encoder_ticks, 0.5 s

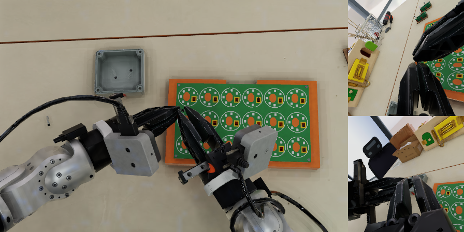R joints -19 -21 39 -15 40 1 -16, 317 22 120, 85 53 1, 50 -80 -32, 8. L joints -68 70 -89 -5 -32 -19 1, 324 41 113, 50 -81 -31, -75 -23 -62, 2. Camera 163 -12 690, 26 9 -96, 1 -100 -8
1836,1811,2495,1881,2504,2061,1865,8,1279,2840,1039,1995,1681,1830,2056,2

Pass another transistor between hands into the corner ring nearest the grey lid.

1836,1810,2495,1884,2501,2059,1865,0,1279,2840,1039,1995,1681,1829,2055,0
